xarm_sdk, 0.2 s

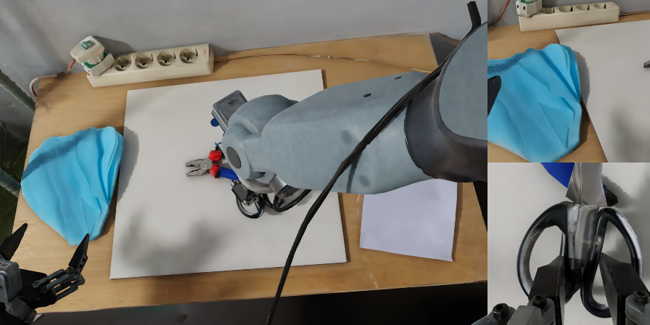R 515 -80 47, 21 15 -97, 59 -81 1, 24. L 419 208 135, 96 -14 -26, -15 -99 0, 101. Camera 153 -189 849, 46 15 -88, 6 -99 -14
right.set_servo_cartesian([514.8, -80.0, 46.5, 179.7, -14.8, 36.3])
right.set_gripper_position(197)
left.set_servo_cartesian([418.6, 208.1, 135.1, -179.9, -75.0, -8.4])
left.set_gripper_position(850)

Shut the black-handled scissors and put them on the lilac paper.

right.set_servo_cartesian([508.8, -111.3, 58.7, 180.4, -14.0, 31.1])
right.set_gripper_position(72)
